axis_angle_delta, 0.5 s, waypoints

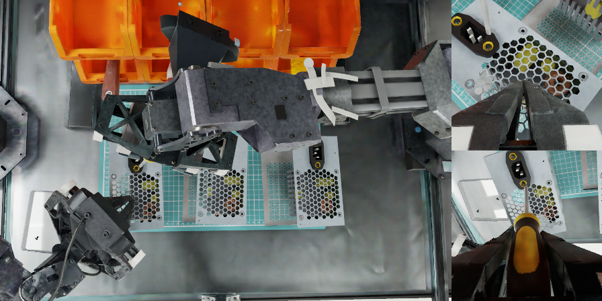R -77 80 298, -3 32 -95, -25 -92 -31, 25. L -138 145 166, 53 -41 -74, -72 -68 -14, 0. Camera -161 1 806, 16 -2 -99, -2 -100 2

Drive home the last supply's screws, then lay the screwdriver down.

right position: 0.1 0.2 0.5; rotation: 0.98 -0.08 -0.16 1.1; gripper: 0.0
left position: 0.1 0.2 -0.2; rotation: 0.83 0.06 0.56 1.0
